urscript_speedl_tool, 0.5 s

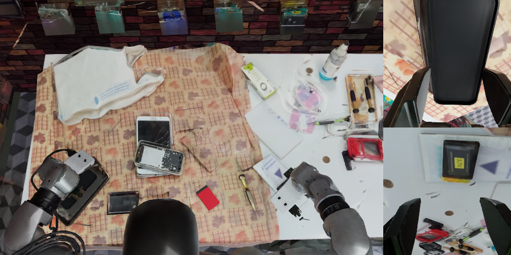R 291 927 242, 22 97 15, -63 2 77, 57. L -318 968 238, 0 100 -1, 79 0 -61, 52. Camera 1027, 0 92 40, 100 0 0

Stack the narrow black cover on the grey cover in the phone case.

speedl(in_tool([0.000, 0.000, 0.000, 0.00, 0.00, 0.00]), a=5) # right
rq_move(78) # right
speedl(in_tool([0.000, -0.002, 0.015, 0.00, 0.00, 0.00]), a=5) # left
rq_move(219) # left
